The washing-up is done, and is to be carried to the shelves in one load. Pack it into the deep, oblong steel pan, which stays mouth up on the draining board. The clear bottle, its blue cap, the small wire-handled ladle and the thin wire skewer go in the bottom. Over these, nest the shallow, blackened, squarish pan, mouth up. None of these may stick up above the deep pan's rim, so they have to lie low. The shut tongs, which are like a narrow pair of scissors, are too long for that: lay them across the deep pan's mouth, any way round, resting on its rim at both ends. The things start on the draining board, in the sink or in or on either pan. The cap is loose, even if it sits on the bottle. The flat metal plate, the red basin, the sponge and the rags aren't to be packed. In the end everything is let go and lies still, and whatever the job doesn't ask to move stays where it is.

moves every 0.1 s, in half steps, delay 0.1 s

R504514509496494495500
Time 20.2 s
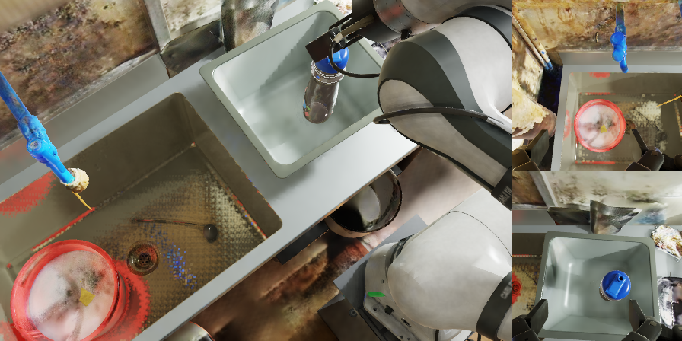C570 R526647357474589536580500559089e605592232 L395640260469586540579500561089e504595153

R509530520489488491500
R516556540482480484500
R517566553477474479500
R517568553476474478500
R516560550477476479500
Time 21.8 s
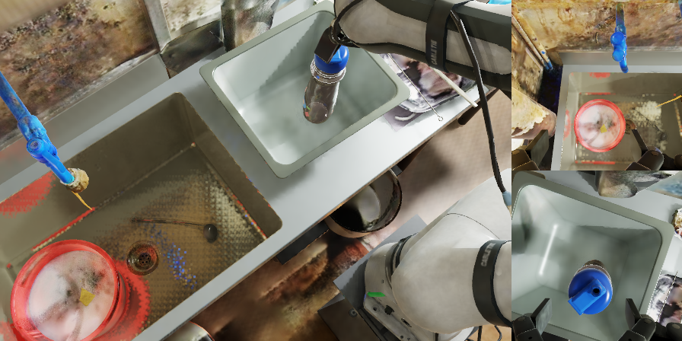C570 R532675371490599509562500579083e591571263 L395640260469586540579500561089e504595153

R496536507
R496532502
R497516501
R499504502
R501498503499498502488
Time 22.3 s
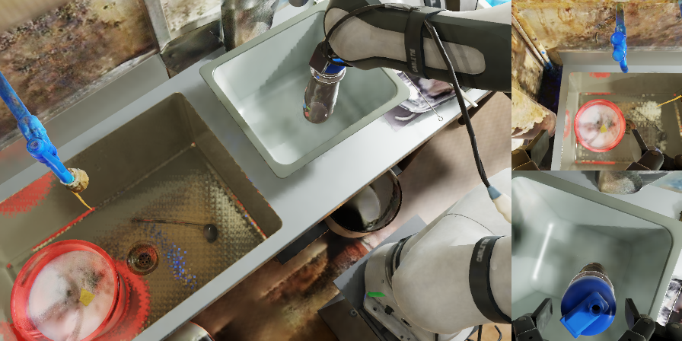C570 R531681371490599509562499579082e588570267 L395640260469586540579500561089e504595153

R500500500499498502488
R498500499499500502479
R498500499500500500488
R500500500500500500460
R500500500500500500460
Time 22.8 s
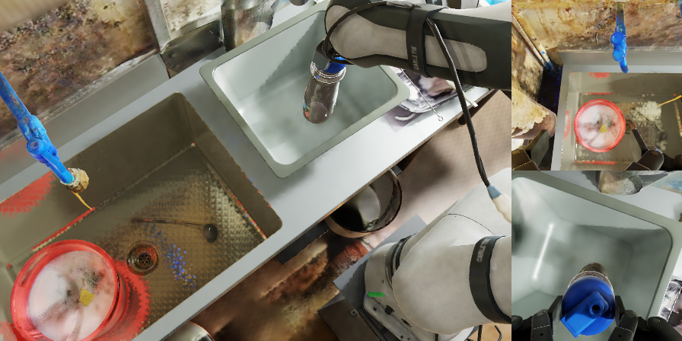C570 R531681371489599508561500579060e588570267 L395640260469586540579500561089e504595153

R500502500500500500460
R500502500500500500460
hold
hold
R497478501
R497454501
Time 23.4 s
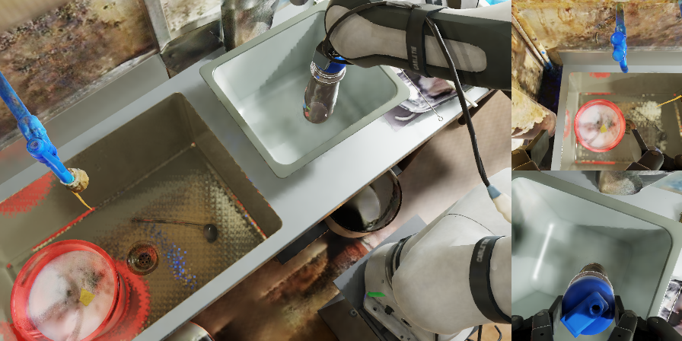C570 R531680372489599509561500579059e589570266 L395640260469586540579500561089e504595153

R496442500
R498450496
R498478496
R499492497
hold
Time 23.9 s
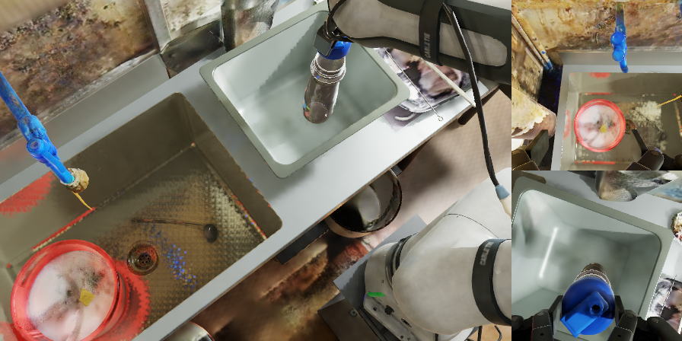C570 R530671372490599509561500579059e590571264 L395640260469586540579500561089e504595153

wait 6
R478500501
R455500501
R415498505
R395500507
R388522507
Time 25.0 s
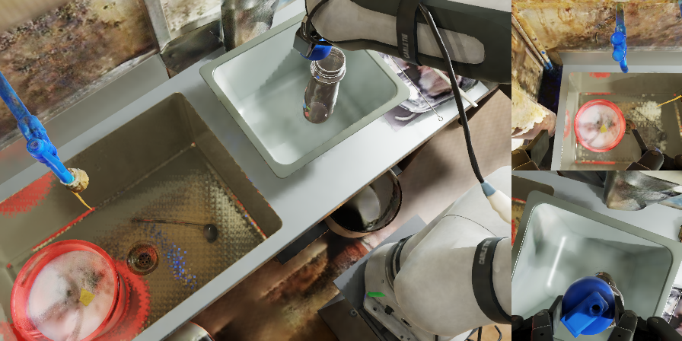C570 R516670371489599509561500579059e585569270 L395640260469586540579500561089e504595153

R395546507
R438588506
R474612505
R500626504
R495624504
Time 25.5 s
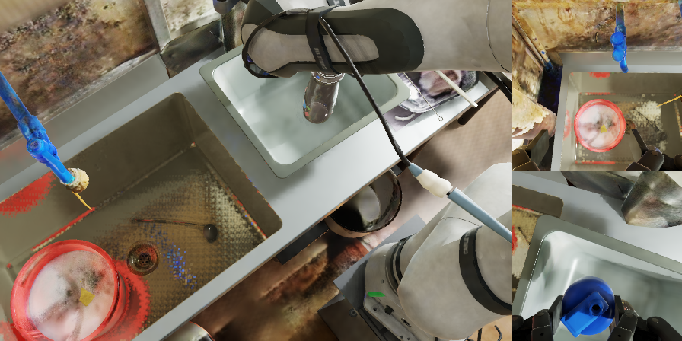C570 R503689372490599508561500579059e570567283 L395640260469586540579500561089e504595153

R491624504
R492626505
R494618506
R493608508
R492580505
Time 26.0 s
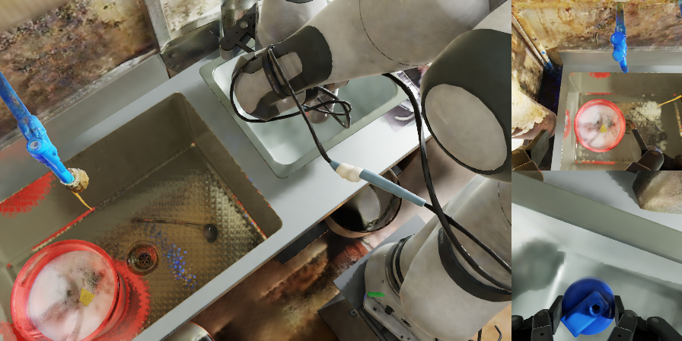C570 R502723372490599508561500579059e550572300 L395640260469586540579500561089e504595153

R492558505
R496534502
R496528502
R497516501
R495508501
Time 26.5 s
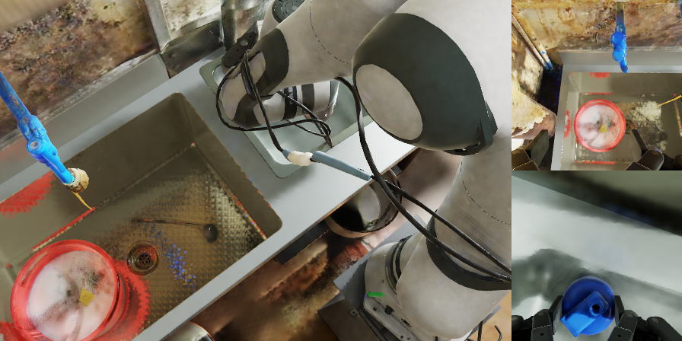C570 R502732373490599508561500579059e542577307 L395640260469586540579500561089e504595153

R497500501500500500514
R497500501500500500512
R498500499500500500512
R498500499500500500507
hold
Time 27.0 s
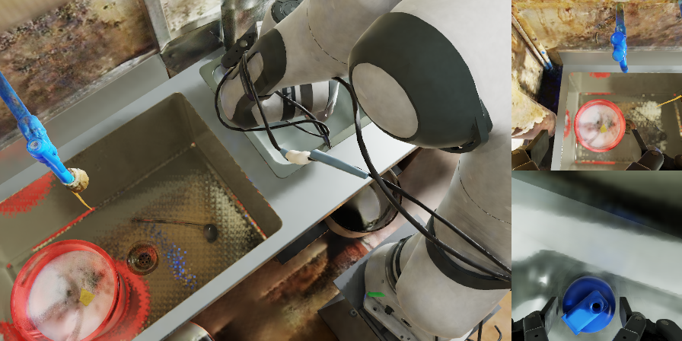C570 R502733373489599508561500579071e542576307 L395640260469586540579500561089e504595153

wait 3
R499478497
R499456497
R504414493
R507392492
R508376491500502500506
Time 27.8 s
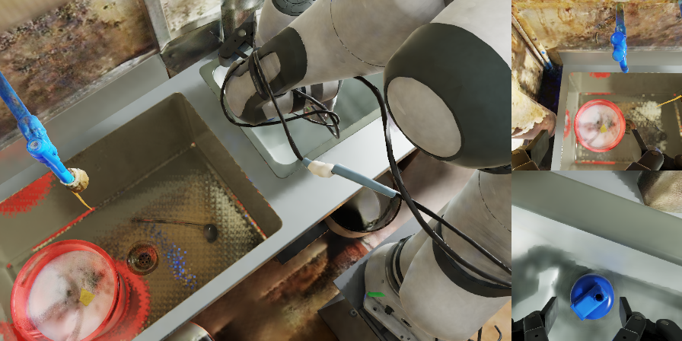C570 R501721372489599509561500579071e549572300 L395640260469586540579500561089e504595153

R506374490500504500506
R506396490506528501508
R506416490511550502500
R507448488516558500500
R507462488515560502500
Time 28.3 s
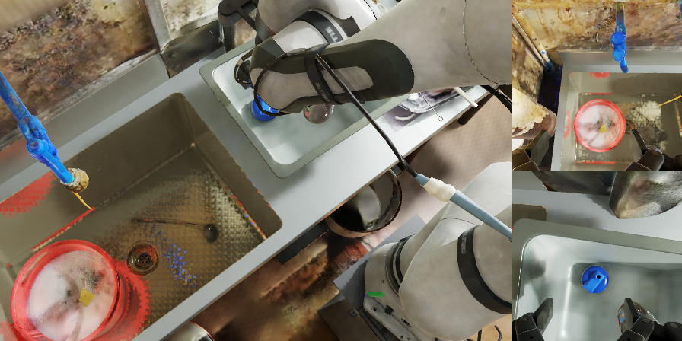C570 R502693370490598518582498557081e571567281 L395640260469586540579500561089e504595153

R510474492517560503500
R507478492517560503500
R508482491521560501500
R510484492522558499500
R515488490525556497505
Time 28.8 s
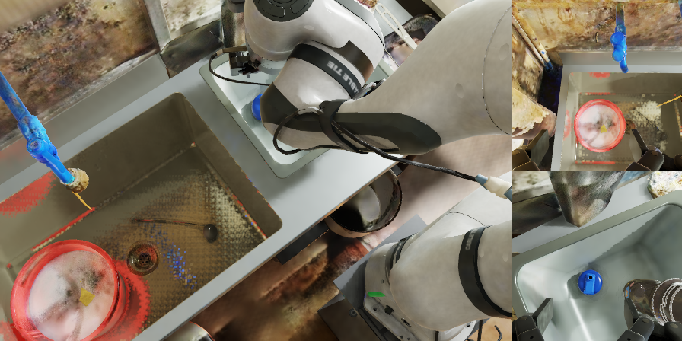C570 R504687367503593536600496503081e571567269 L395640260469586540579500561089e504595153

R517490492528556496505
R521496492533554492505
R524500491538550488500
R529508492542544481500
R530514490544540478500
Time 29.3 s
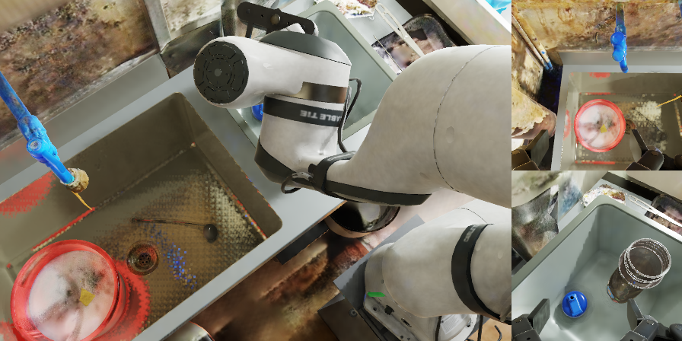C570 R510686365528580553591495460086e565568264 L395640260469586540579500561089e504595153

R530522493545538476500
R532522494544534473500
R525522494539528475500
R519520495534524479500
R513512498523518486500
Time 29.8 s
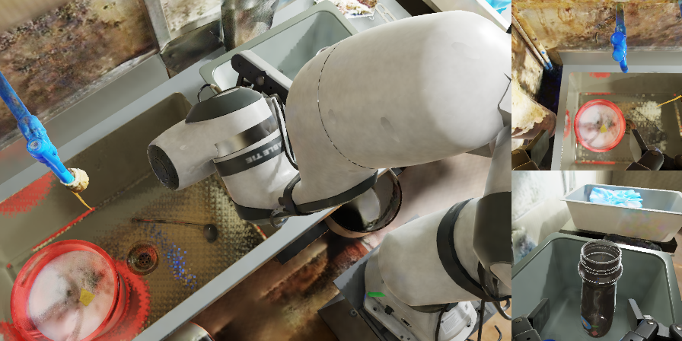C570 R519691362561547564574498432086e551568282 L395640260469586540579500561089e504595153

R508508498514512492500
R500500500507504497500
hold
hold
hold
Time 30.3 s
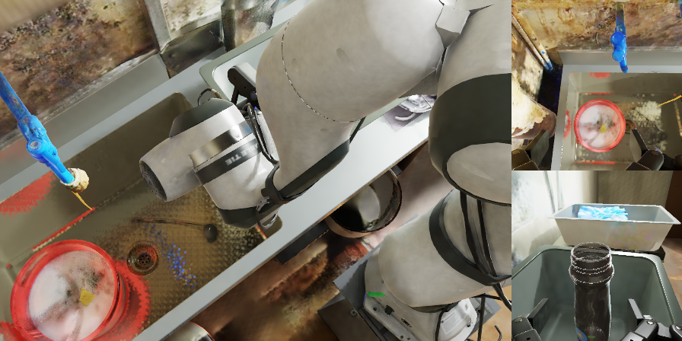C570 R521692361568537564569500427086e546572298 L395640260469586540579500561089e504595153

hold
hold
hold
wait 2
R513508513
R528516524
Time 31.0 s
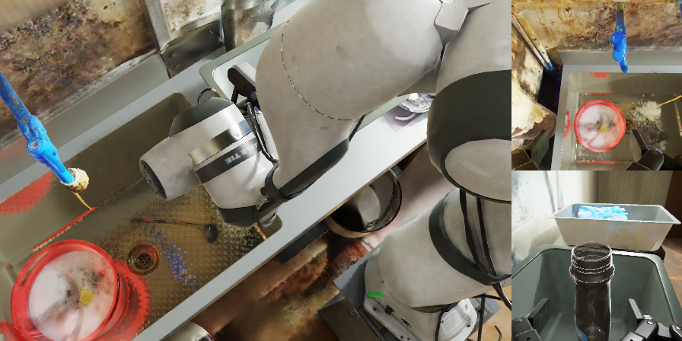C570 R521692362568537564569500427086e546572298 L395640260469586540579500561089e504595153

R543528538
R545532541
R536524534
R525518525
R517510518
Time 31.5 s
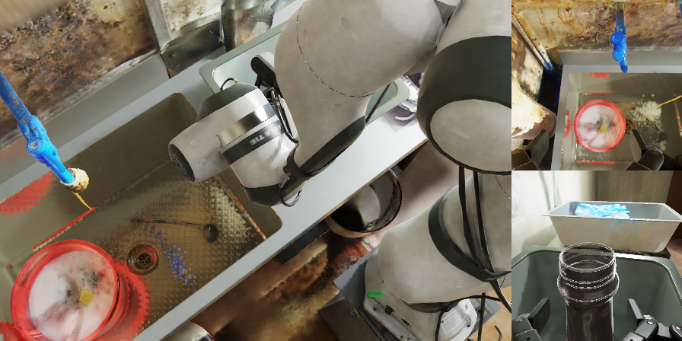C570 R531698371568537564568500427086e547573303 L395640260469586540579500561089e504595153

R518510516
R511508509
R503504502
R498500499499500502488
R498500499499500502488
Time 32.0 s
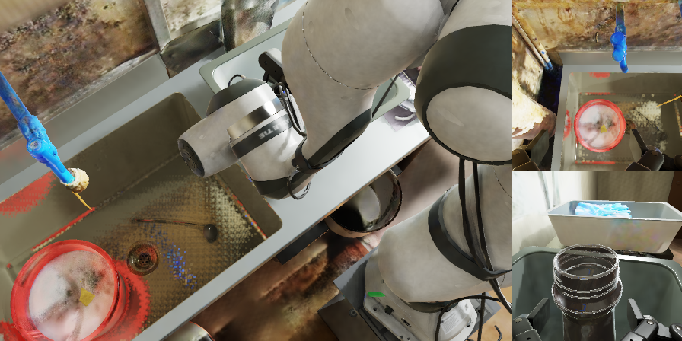C570 R533699373568537564569500427085e548573304 L395640260469586540579500561089e504595153

R500500500499500502479
R501498498500500500489
R501498498500500500480
R501498498500500500489
R501498498500500500460
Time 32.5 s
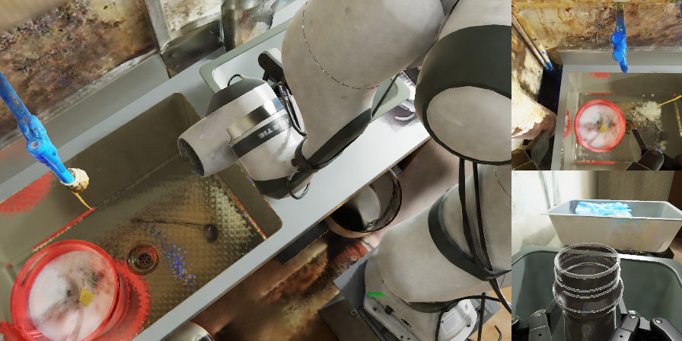C570 R533699373568537564569500427061e548573304 L395640260469586540579500561089e504595153

R501498498500500500460
R501498498500500500460
R501500498500500500460
R501488498
R500476500
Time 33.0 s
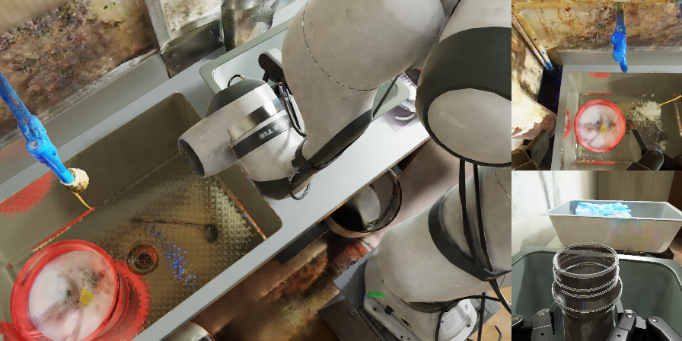C570 R533699373568537564569500427058e548573302 L395640260469586540579500561089e504595153

R500472500
R501478498
R503492499
hold
hold
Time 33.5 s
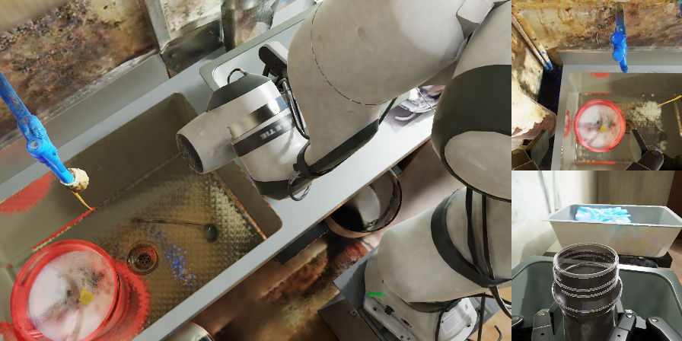C570 R533694373567537564569500427058e550570295 L395640260469586540579500561089e504595153

hold
R500504500491500506490
R501506498484500514490
R503502499477498526490
R505502496471498532490
R506508494466498536490
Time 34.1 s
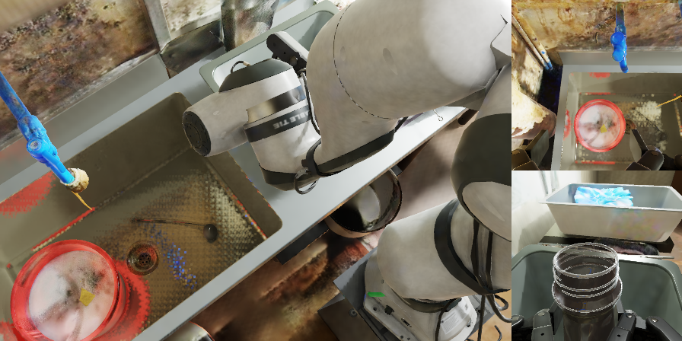C570 R533696372559557557569500428058e554568285 L395640260469586540579500561089e504595153

R505512496465498535490
R504520493464498536490
R504522493464498536490
R502530492464496536490
R501534491464496536490
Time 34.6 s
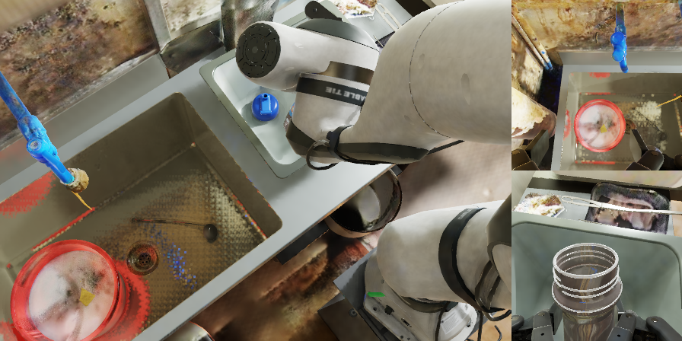C570 R534701371535587535571500429058e560567274 L395640260469586540579500561089e504595153

R502540492464498536490
R501542494464498536490
R499546495466498533490
R499546497469498532490
R498546499472498527490
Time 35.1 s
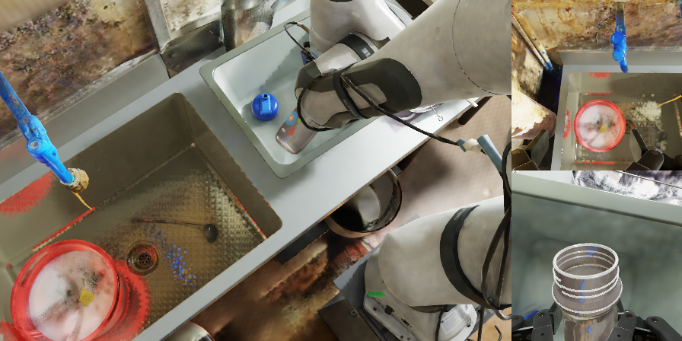C570 R535712369506600506571500430058e564567284 L395640260469586540579500561089e504595153

R498544499475498525490
R497536501484500514490
R496530500493500508490
R497526501
R498528499
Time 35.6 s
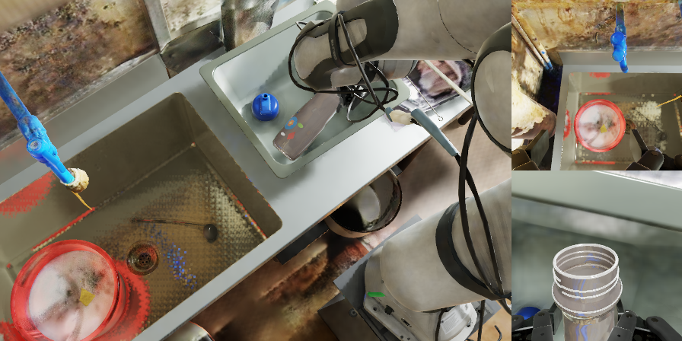C570 R535720369495600494572500430058e562569296 L395640260469586540579500561089e504595153

R502528501
R500530500
R497528501
R497528501
R497518501
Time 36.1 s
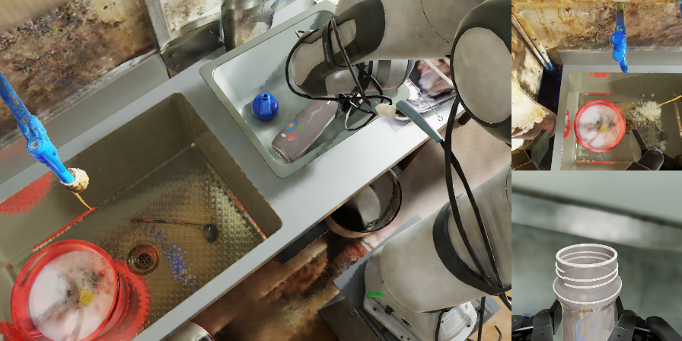C570 R535726369494600494572500430058e560570301 L395640260469586540579500561089e504595153

R500508500
R498502499500500500514
R498500499500500500515
R498500499500500500515
R498500499500500500509
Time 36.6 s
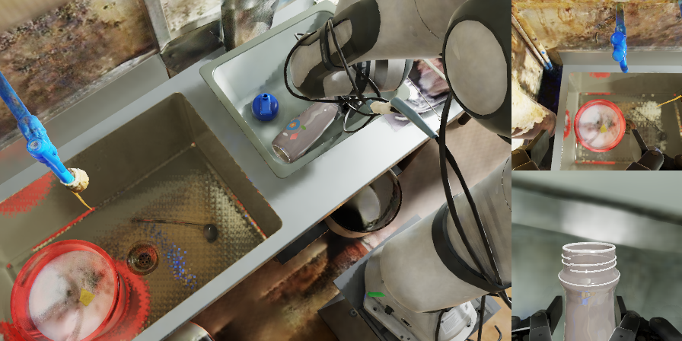C570 R535728369494600494572500430072e559571303 L395640260469586540579500561089e504595153

hold
hold
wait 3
R500478500
R500456500
R499414497
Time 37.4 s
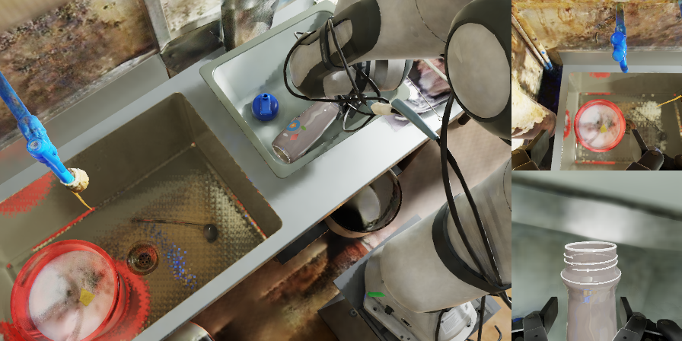C570 R535724369494600494572501430072e561570298 L395640260469586540579500561089e504595153

R499392495
R498376499498500499495
R500374504498500499495
R517382522498490499491
R531388530499478497495
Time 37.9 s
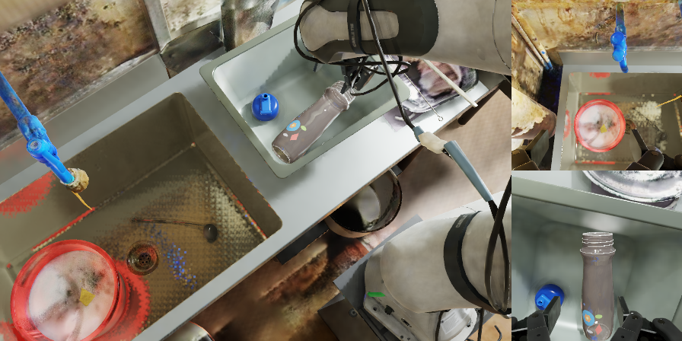C570 R534693370494600495574501432066e569566279 L395640260469586540579500561089e504595153

R563426550501458498491
R581458563503440499495
R597494571503434499493
R595502572504434498500
R591502570504434498493
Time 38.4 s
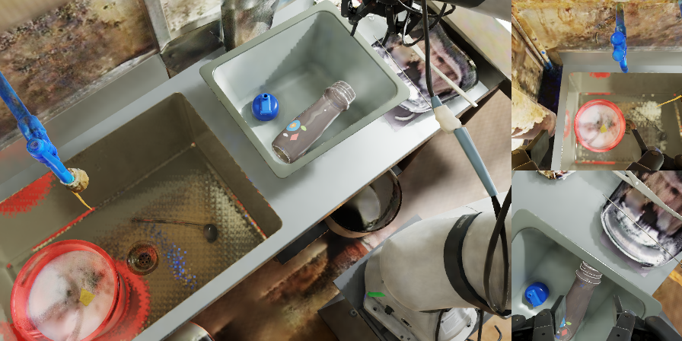C570 R553683386497600495598502478054e572567280 L395640260469586540579500561089e504595153

R594500569504434498500
R596504570504434498493
R595506572504434498500
R592532568503438499494
R589554566503442499500
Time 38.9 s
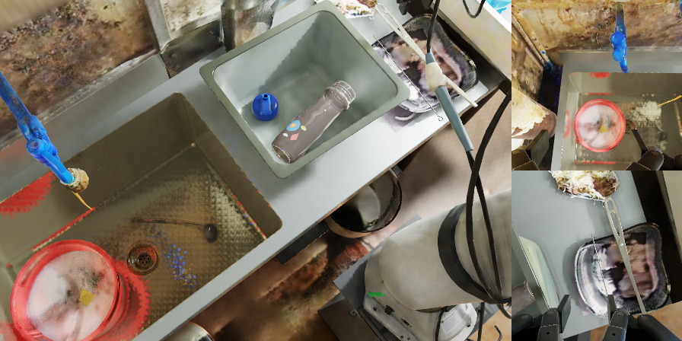C570 R575684401500600498594501533046e571568293 L395640260469586540579500561089e504595153

R562594547502462501494
R541612529502482501500
R520614512502492501500
R515604509
R509572505
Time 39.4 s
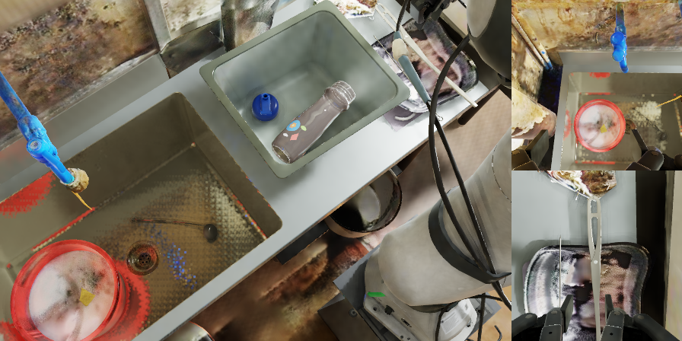C570 R588710409500600500584500555040e567574313 L395640260469586540579500561089e504595153

R506548506
R504516505
R503504502
hold
hold
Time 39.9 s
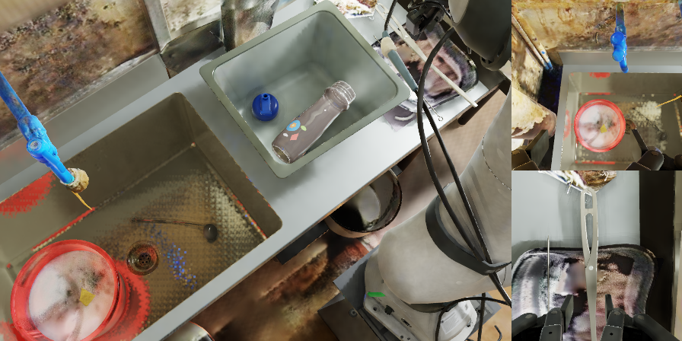C570 R588716410500600500584500555040e566578319 L395640260469586540579500561089e504595153

hold
R501524498498498499494
R501548498498496499494
R502558501500496500494
R501550505
R502532504
R501528503
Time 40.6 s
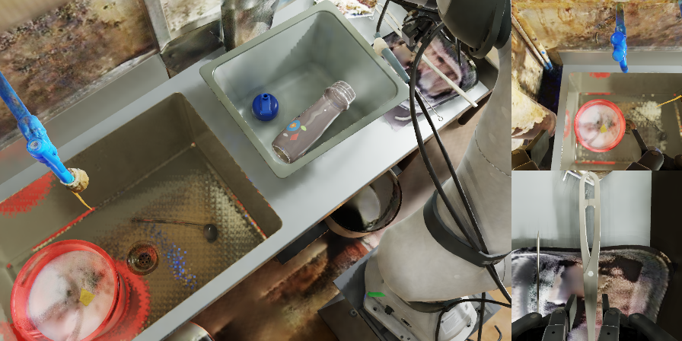C570 R588727409500600499582501557032e565581325 L395640260469586540579500561089e504595153

R501518503
R500506504
R501498503500498500491
R500500500500498500491
R500500500500500500484
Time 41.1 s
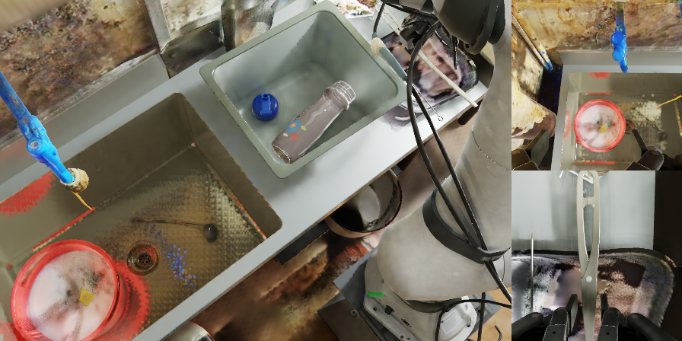C570 R588729410500600500582500557027e565583327 L395640260469586540579500561089e504595153

R500500500500500500491
R500500500500500500479
R500500500500500500484
R500500500500500500484
R500500500500500500484
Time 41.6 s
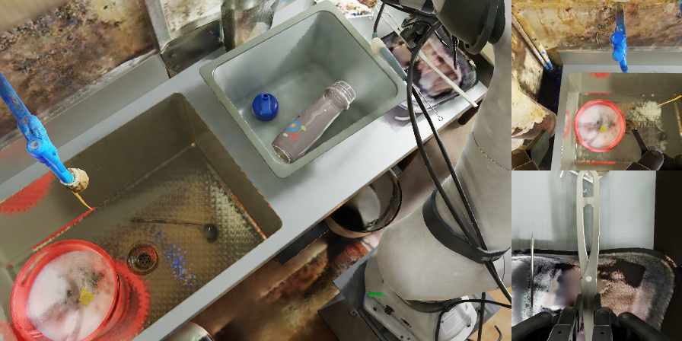C570 R588729410500600500582501557016e566582326 L395640260469586540579500561089e504595153

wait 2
R500482500
R500464500
R501438498
R502428497
R502444497
R502464497
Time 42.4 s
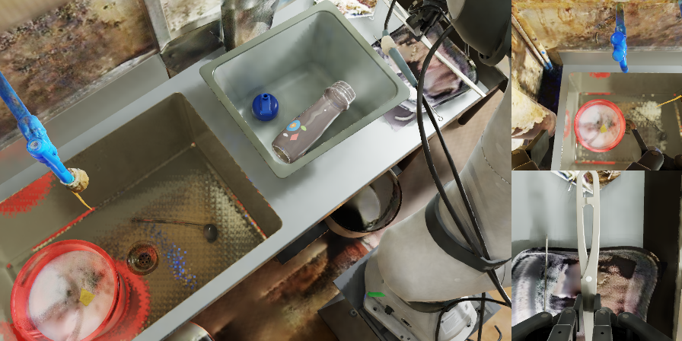C570 R588716410499600500582501557016e567578320 L395640260469586540579500561089e504595153

R502490497
hold
hold
hold
hold
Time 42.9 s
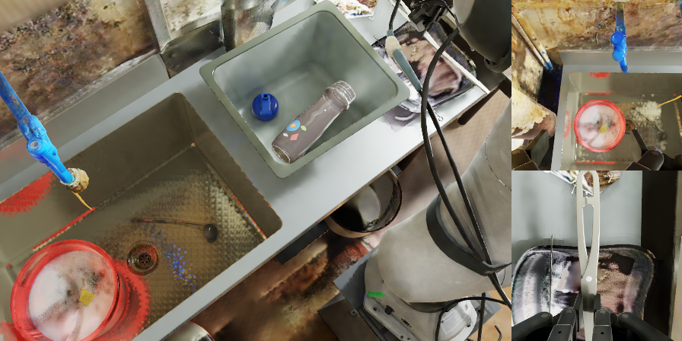C570 R588715410499600500582501557016e567577318 L395640260469586540579500561089e504595153

hold
hold
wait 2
R498476499
R497452498
R494410494
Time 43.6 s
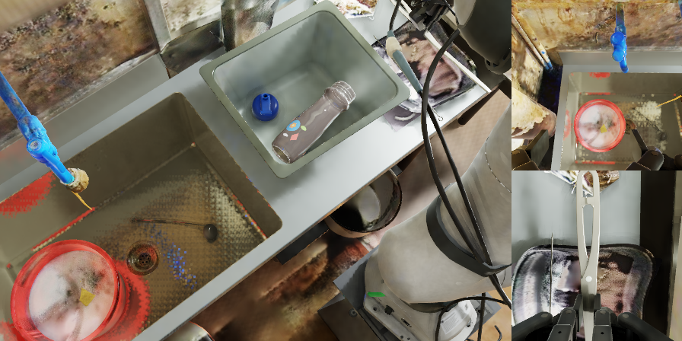C570 R588712410500600500582500557016e567576315 L395640260469586540579500561089e504595153

R494390491
R473384479500494500490
R455390466500488500490
R424430444498480499490
R409462430499472497490
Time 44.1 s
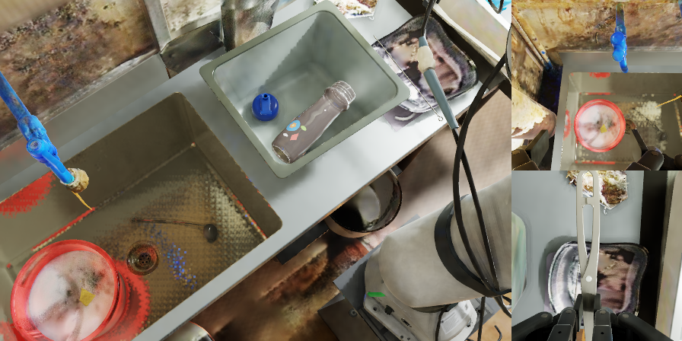C570 R579683403499600500577501564016e571568294 L395640260469586540579500561089e504595153

R396494425501468498490
R398500426503468499490
R400500425502468501490
R400502425500468500490
R401502424500468500490
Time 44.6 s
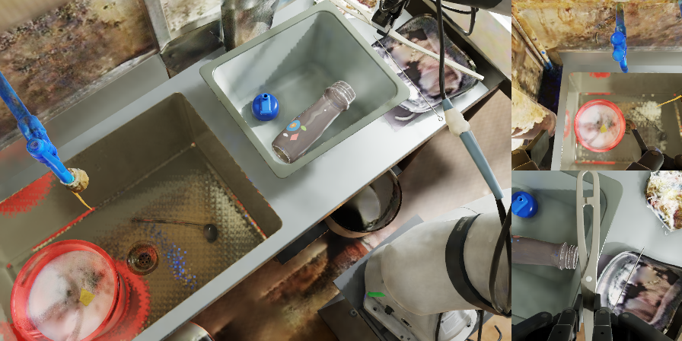C570 R554682384500600500556500583016e575567277 L395640260469586540579500561089e504595153

R402502422500466500490
R406500417502466501490
R406502412502468501490
R411504408499468502490
R413504405499468502490
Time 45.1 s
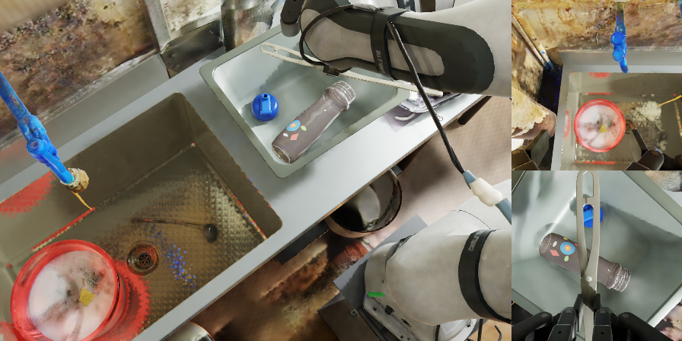C570 R530683363501600500528500596016e580568265 L395640260469586540579500561089e504595153

R418502403499468502490
R420502400502468501490
R422506397500468500490
R424506398500468500490
R425508396499468502490
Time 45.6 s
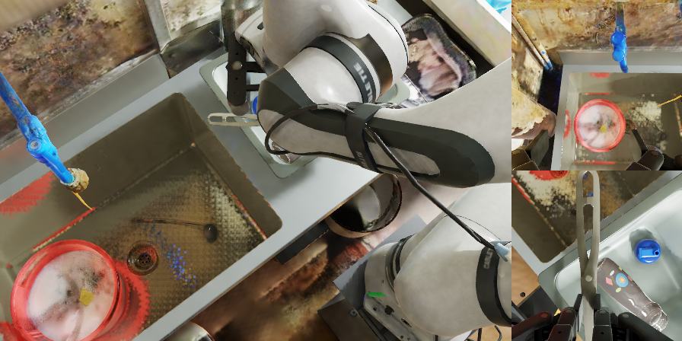C570 R509684337501600500497500600016e587571259 L395640260469586540579500561089e504595153

R425506396499468502490
R432520393499468502490
R435532395500468500490
R446554397500470500490
R454564399499472502490
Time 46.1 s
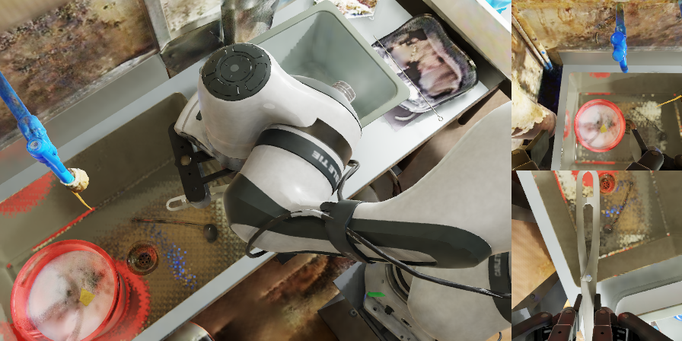C570 R492690309501600500467500595016e588571262 L395640260469586540579500561089e504595153

R468580406499474502490
R476588408499476502490
R481598416499478502490
R481600420499480502490
R485608448500488500490
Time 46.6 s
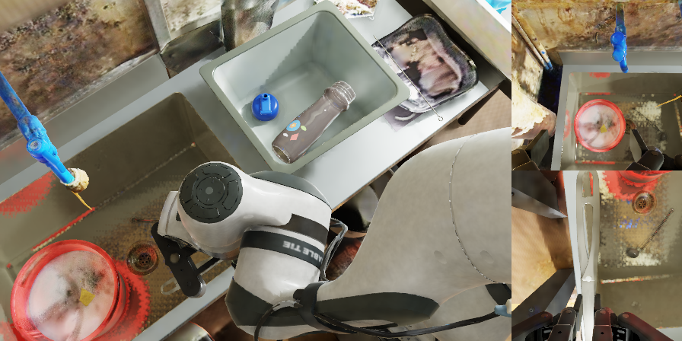C570 R486714283500600500445500583016e569568271 L395640260469586540579500561089e504595153

R487612471500494500490
R489592495
R489566498
R492536502
R496530500
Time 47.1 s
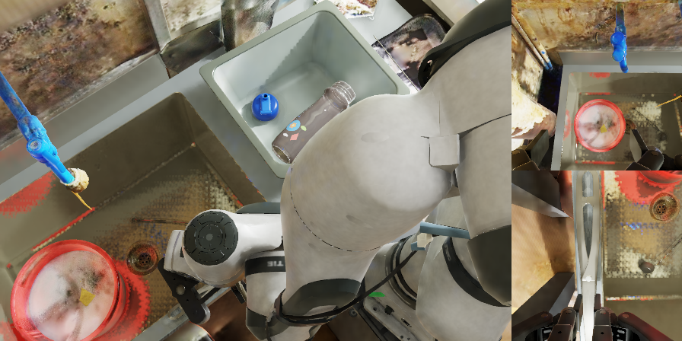C570 R484733280501600500442500582016e544570281 L395640260469586540579500561089e504595153

R496518500
R495506497
R496498500499500502516
R498500499499498502516
R498500499500500500516
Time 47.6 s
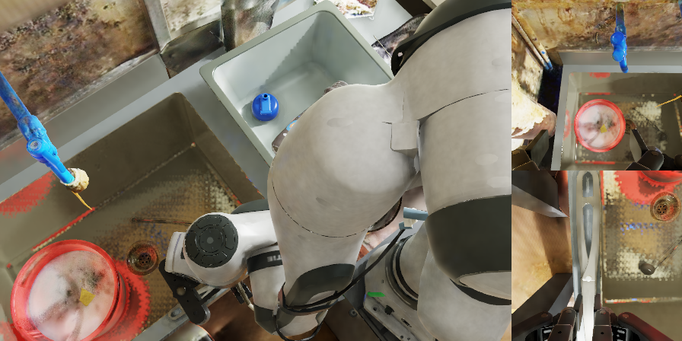C570 R484736280500600500442500581023e539572284 L395640260469586540579500561089e504595153

R498500499500502500509
hold
hold
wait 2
R500478500
R500456500
